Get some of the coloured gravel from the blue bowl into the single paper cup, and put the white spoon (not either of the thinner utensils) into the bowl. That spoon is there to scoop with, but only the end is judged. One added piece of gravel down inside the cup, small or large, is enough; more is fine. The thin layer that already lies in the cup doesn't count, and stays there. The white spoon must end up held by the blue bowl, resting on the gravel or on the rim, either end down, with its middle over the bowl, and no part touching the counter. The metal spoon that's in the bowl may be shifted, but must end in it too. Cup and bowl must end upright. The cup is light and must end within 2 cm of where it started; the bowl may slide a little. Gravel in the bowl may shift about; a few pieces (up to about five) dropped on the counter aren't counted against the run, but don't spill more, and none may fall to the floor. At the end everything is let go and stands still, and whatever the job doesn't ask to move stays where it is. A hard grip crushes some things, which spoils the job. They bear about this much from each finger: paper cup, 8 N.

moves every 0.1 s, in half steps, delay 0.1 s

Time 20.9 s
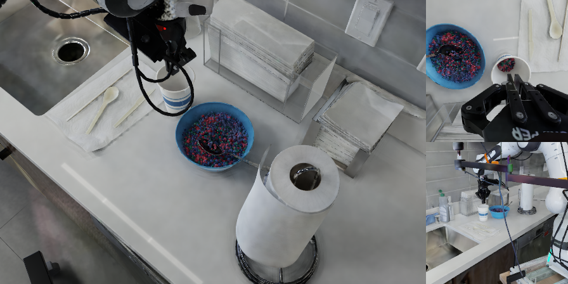C559 R479674400499600499430500571011e401564321

R512570510
R514542512
R514522510
R514510510
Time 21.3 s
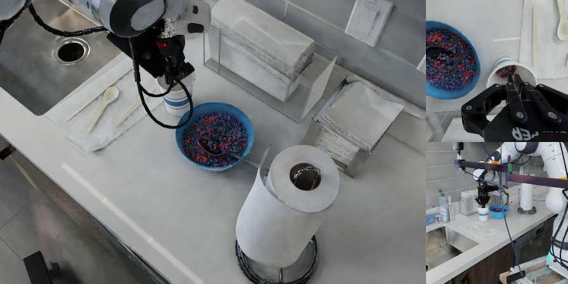C559 R478684400499600499429500571011e403567323

R514504510
R514504510504502498514
R514504510504502498512
R512506508502502498512
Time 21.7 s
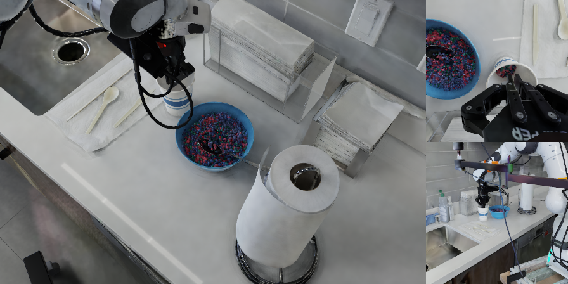C559 R479684401500600499430500571019e403567323

R508506504
R506506504
R506504504
R506500504
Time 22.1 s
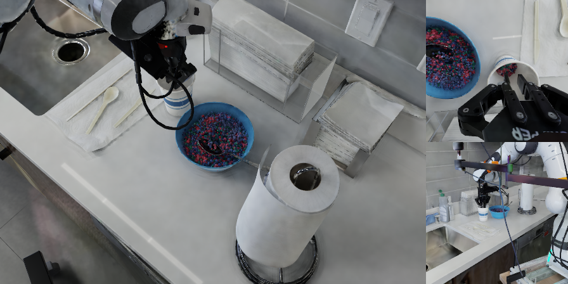C559 R479684401500600500430500571023e403567323

R504500504
hold
hold
hold
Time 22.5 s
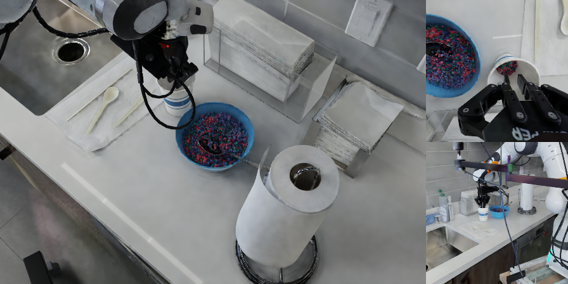C559 R480685401500600500430500572023e404568324

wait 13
R494470498
R492442498
R454418499500488500500
R416402502502476500500
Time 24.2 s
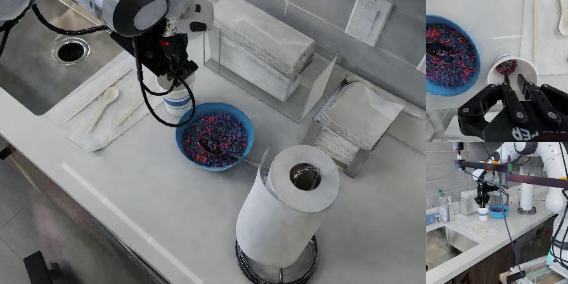C559 R480682402500600500430500571023e402567323

R366430501502466500513
R328466493500458500513
R316500483500456500510
R322520479500458498500
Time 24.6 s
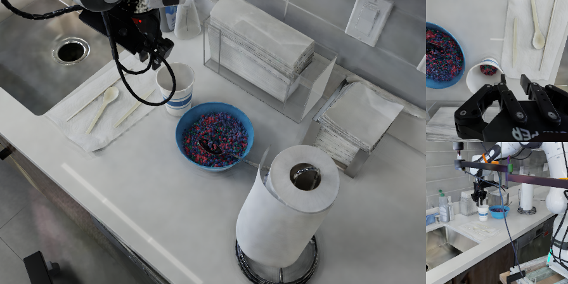C559 R459673406499600499419499559036e393559320

R354532477502462498500
R380538476504466496500
R420540478506474496500
R450542479506482496500
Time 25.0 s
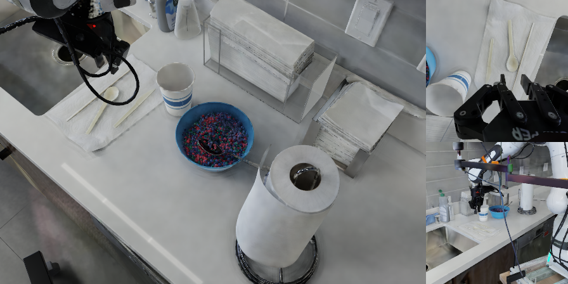C559 R440678406498600498412499547036e387555318

R476528482506488496500
R492514486506490496500
R498502492506492498500
R500498494506494498500
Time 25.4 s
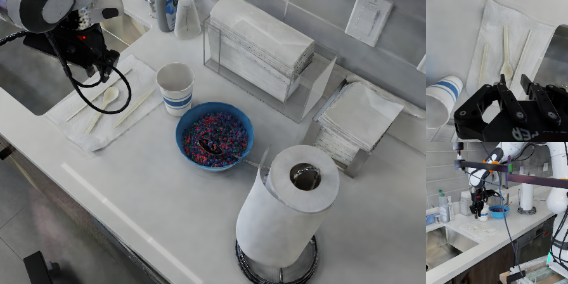C559 R435683404499600498410500543036e385554318

R500496494506494498500
R500496494506494498500
R500496492504496498500
R498496492
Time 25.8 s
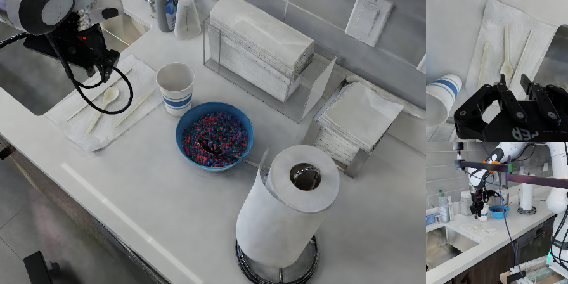C559 R436683404500600499409500541036e385554318

R498496494
R498496498
hold
hold
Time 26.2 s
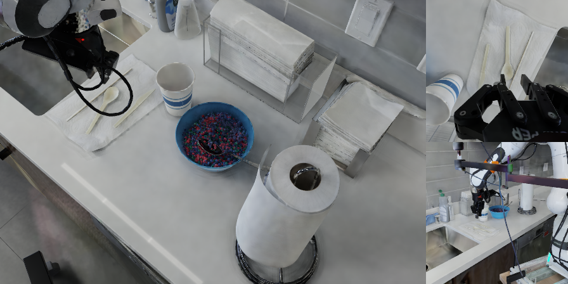C559 R436682403501600500408501540036e384553317

hold
R498502502
hold
hold
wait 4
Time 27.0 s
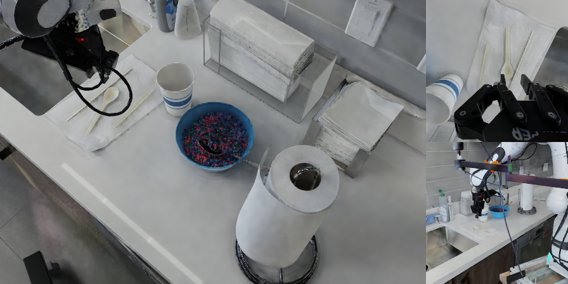C559 R435682403500600500409500541036e384553316

hold
R496520492
R494540482500496500500
R490566474
R491578472500494500500
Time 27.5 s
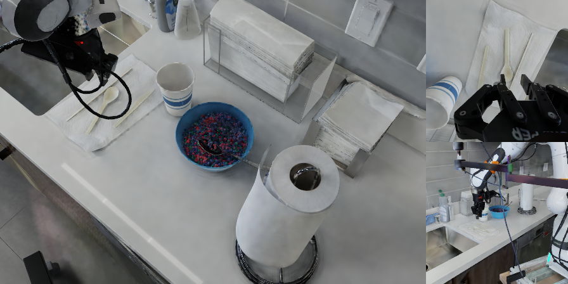C559 R434685402500600500408500540036e385553317

R494576474
R500568482
R506556488
R510546492
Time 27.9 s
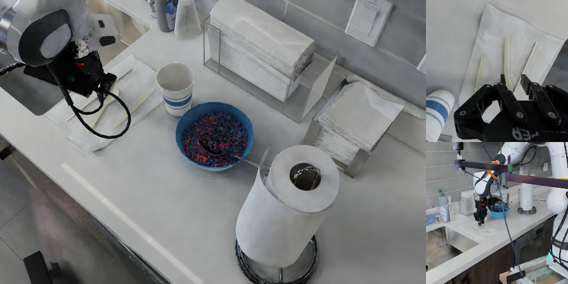C559 R432695398498600500408498539036e387555319

R512538494498496496500
R512530494498496494500
R512526496498496494500
R512526496498496494500
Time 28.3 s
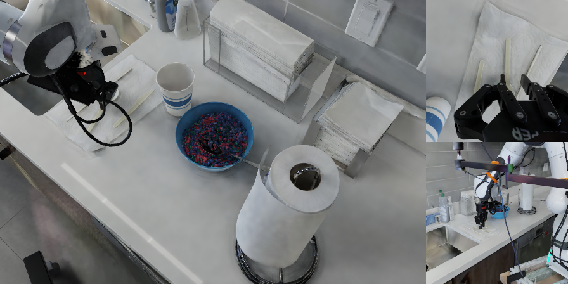C559 R431700397497600501408497539036e390557320

R512526498498496494500
R512526498498498494500
R510524498498498494500
R510518500498498494500
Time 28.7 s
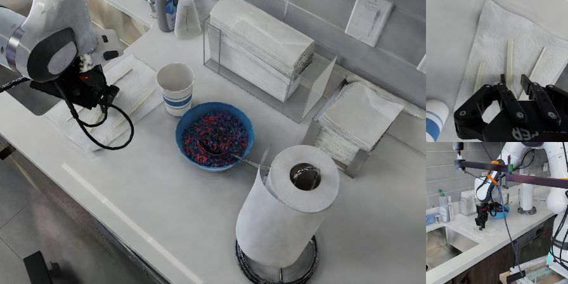C559 R432703397497600501408497539036e391558321

R510514500498498494500
R510508500498498494500
R510506500498498494500
R510506500498498494500
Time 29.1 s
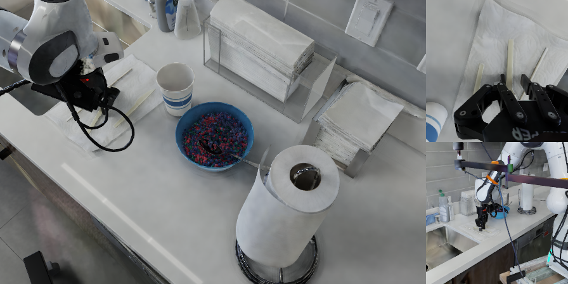C559 R431704397497600501408497538036e392559322

R510506500498498494500
R508506500
R504504502
R502502504
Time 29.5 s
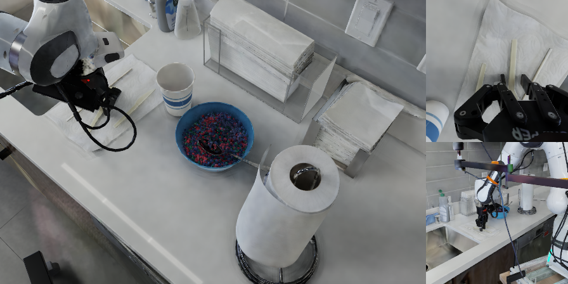C559 R433705396499600500407499537036e392559322

hold
hold
R504500502
R504500502
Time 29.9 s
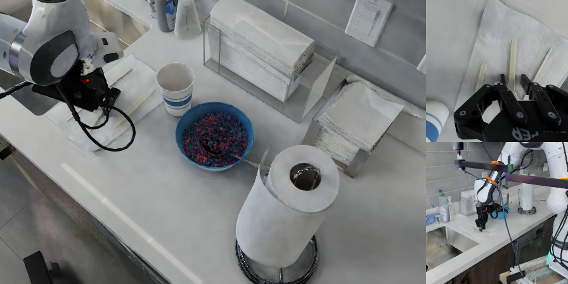C559 R432705397500600500407500538036e391559323

hold
hold
hold
hold
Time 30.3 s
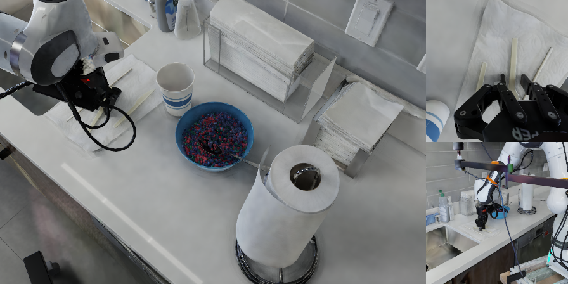C559 R433705397500600500407500538036e392559323

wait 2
R498498500500500500464
R498498500500500500464
R498498500500500500468
R500498500500500500477
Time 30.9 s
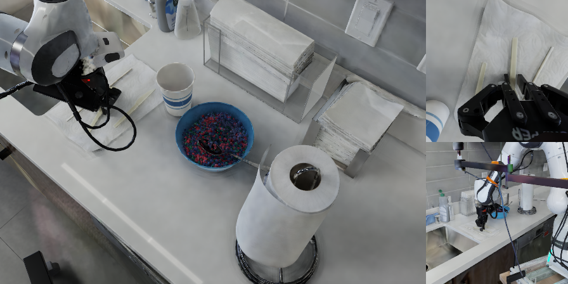C559 R433705397500600500407500538019e392560323

R500498500500500500486
R498498500500500500489
R498498498500500500489
R498498498500500500489
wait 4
R498474498
R498450498
R498414498
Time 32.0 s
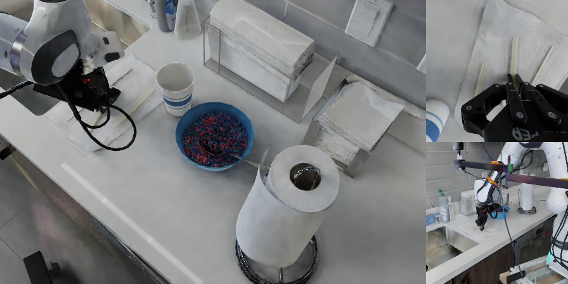C559 R433704397500600500407500538011e391559322

R498384494
R496374490
R492378490
R490416488
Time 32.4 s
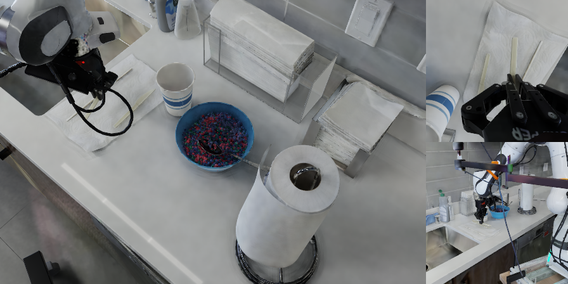C559 R434691398502600500408502538011e386554317

R488454490500498506490
R488484490500498508490
R488500490500498508490
R488502490500496508490
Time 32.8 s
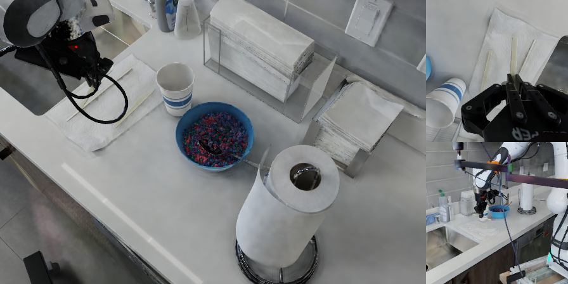C559 R434682398503600500408503539011e381551313

R488502490500496508490
R490500492500498506490
R494500496
R496498498
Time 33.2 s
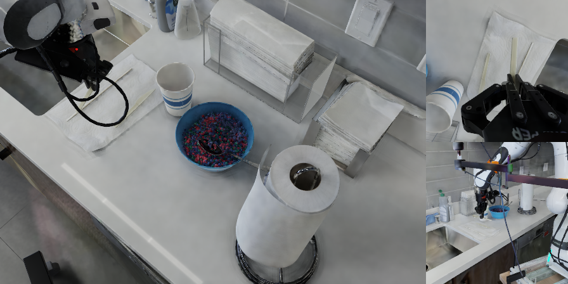C559 R433683397500600500408500538011e382551313

hold
hold
hold
hold
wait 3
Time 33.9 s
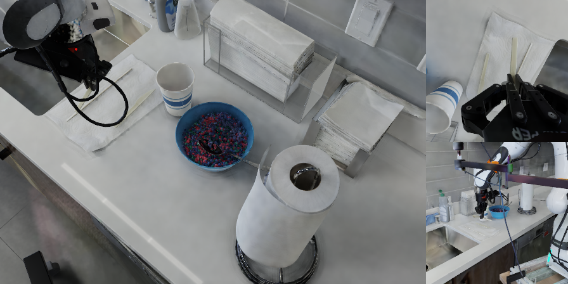C559 R433683397500600500407500538011e381551313

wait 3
R504468498496488502490
R508436498494478502490
R548410487490462504490
R588394480488450502490
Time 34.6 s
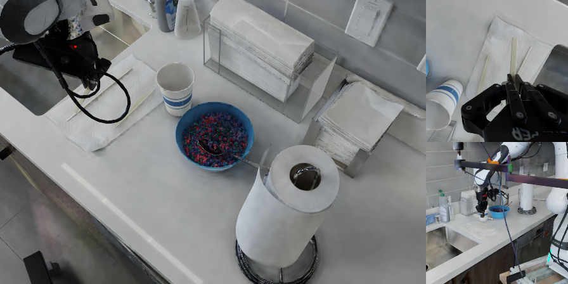C559 R433679395499600497405500532011e380550312

R637420467486440502490
R673454459484436502490
R695486452482432500490
R707508454480430498490
